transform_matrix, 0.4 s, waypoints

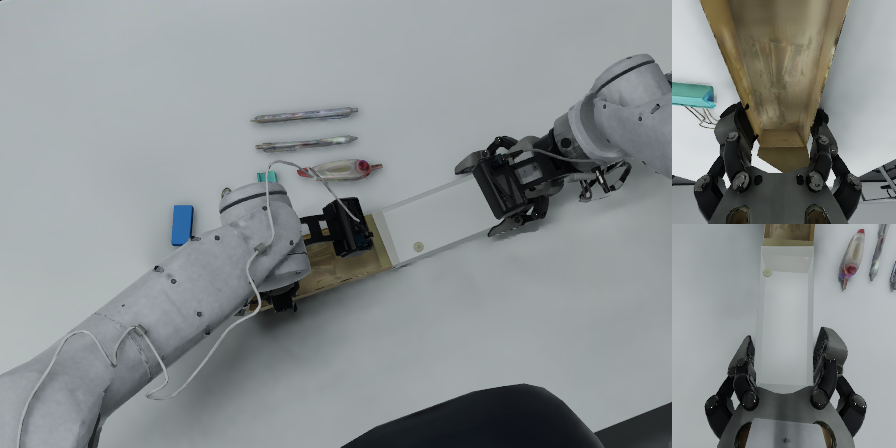R 397 -240 33, -5 75 -66, 100 7 0, 84. L 401 33 21, 0 0 -100, -100 5 0, 77. Camera 196 28 1259, 19 -7 -98, -35 -94 0
right matrix: -0.051 0.997 -0.053 0.397 0.660 0.073 0.748 -0.240 0.750 0.003 -0.662 0.033; gripper: 0.084
left matrix: -0.050 -0.999 -0.004 0.401 -0.999 0.050 0.000 0.033 0.000 0.004 -1.000 0.021; gripper: 0.077

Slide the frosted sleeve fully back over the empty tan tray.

right matrix: -0.028 0.999 -0.025 0.390 0.630 0.037 0.776 -0.219 0.776 0.006 -0.631 0.035; gripper: 0.073
left matrix: -0.051 -0.999 -0.005 0.401 -0.999 0.051 -0.001 0.032 0.002 0.005 -1.000 0.021; gripper: 0.069
